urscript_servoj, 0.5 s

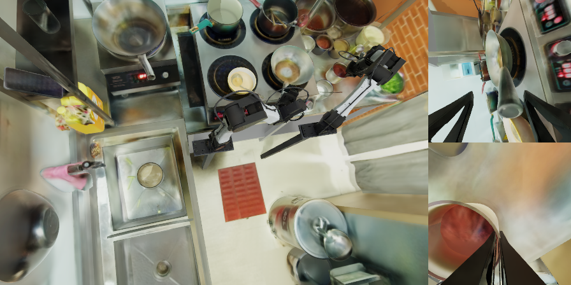R joints -47 140 99 -38 -2 -7, 342 -660 282, 16 -13 -98, -64 -77 -1, 8. L joints -81 96 48 16 -44 65, 181 -97 477, 78 -49 -39, -34 19 -92, 83. Camera -212 437 1382, 21 -14 -97, -18 -98 10
servoj([-0.8223, 2.4393, 1.7351, -0.6582, -0.0326, -0.1230]) # right
rq_move(235) # right
servoj([-1.4141, 1.6789, 0.8320, 0.2835, -0.7686, 1.1426]) # left
rq_move(39) # left

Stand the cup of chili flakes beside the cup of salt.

servoj([-0.9629, 2.2502, 1.4161, -0.5068, -0.0525, -0.2029]) # right
rq_move(255) # right
servoj([-1.5011, 1.5309, 0.7885, 0.0975, -0.8443, 1.0442]) # left
rq_move(37) # left
